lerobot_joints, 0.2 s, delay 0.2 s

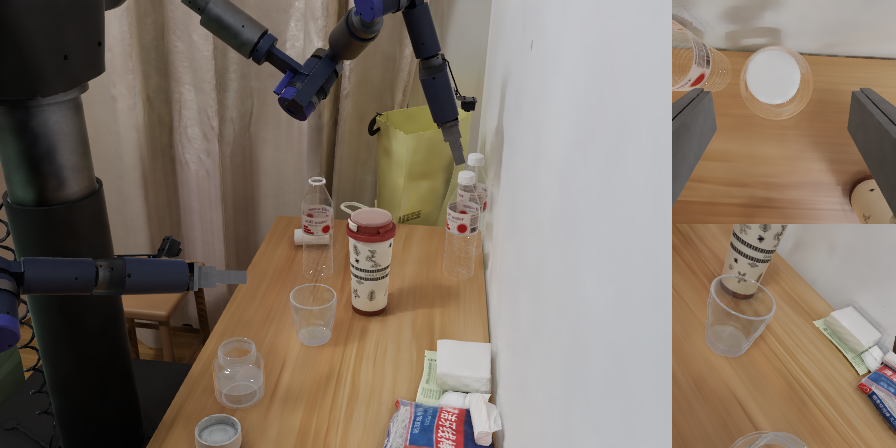R joints 61 -76 -104 -117 32 13 -53, 284 -140 181, 73 61 -30, 68 -60 43, 90. L joints 34 82 -53 -83 -25 110 -54, 621 235 262, 34 1 -94, 5 -100 1, 55. Camera 581 -943 680, -14 89 -44, 99 16 0
{"right_j1.pos": 61.3, "right_j2.pos": -76.5, "right_j3.pos": -103.8, "right_j4.pos": -116.8, "right_j5.pos": 32.0, "right_j6.pos": 13.5, "right_j7.pos": -53.4, "right_grip.pos": 100, "left_j1.pos": 33.9, "left_j2.pos": 81.7, "left_j3.pos": -53.3, "left_j4.pos": -82.7, "left_j5.pos": -24.6, "left_j6.pos": 110.2, "left_j7.pos": -53.7, "left_grip.pos": 61}

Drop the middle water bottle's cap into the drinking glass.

{"right_j1.pos": 61.4, "right_j2.pos": -76.0, "right_j3.pos": -103.7, "right_j4.pos": -116.7, "right_j5.pos": 32.2, "right_j6.pos": 13.3, "right_j7.pos": -53.3, "right_grip.pos": 100, "left_j1.pos": 35.0, "left_j2.pos": 81.4, "left_j3.pos": -52.8, "left_j4.pos": -80.8, "left_j5.pos": -24.1, "left_j6.pos": 107.3, "left_j7.pos": -52.9, "left_grip.pos": 59}
